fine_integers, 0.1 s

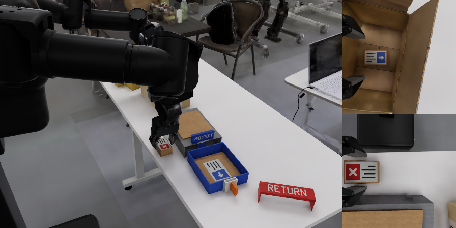R 378 -50 38, 0 23 -97, 100 -1 0, 56. L 510 277 115, 17 4 -99, 24 -97 0, 72. Camera 39 -869 761, 34 75 -56, 91 -42 0
37799,-5005,3773,-21070,-20879,-2428,5602,50999,27672,11531,-30866,-3776,-2660,7191

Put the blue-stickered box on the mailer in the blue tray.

38521,-5182,8516,-21699,-20221,-2902,5619,51001,27686,11524,-30870,-3750,-2665,7072
